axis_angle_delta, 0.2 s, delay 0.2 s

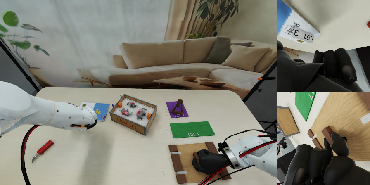R 299 -300 18, 25 2 -97, 8 -100 0, 17, tips -2 -139 188, -2 -164 187, -20 -127 109, -5 -129 101, 11 -125 93. L 549 384 69, 55 -1 -83, 4 100 2, 85, tips -57 81 191, -50 180 194, -33 122 110, -15 126 104, -3 128 97. Camera 82 -11 704, 72 1 -70, 0 -100 -1

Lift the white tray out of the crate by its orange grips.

right position: 0.1 0.0 0.0; rotation: -0.16 -0.80 -0.58 0.5; gripper: 3.8; thumb: -0.8 0.9 0.6; index: -0.6 -0.9 0.5; ring: 0.0 0.0 0.0; little: 0.0 0.0 0.0
left position: 0.0 0.0 0.0; rotation: 0.68 -0.70 -0.22 0.1; gripper: 4.6; thumb: 2.4 2.6 0.2; index: 1.8 -1.8 -0.6; middle: 0.0 0.0 0.0
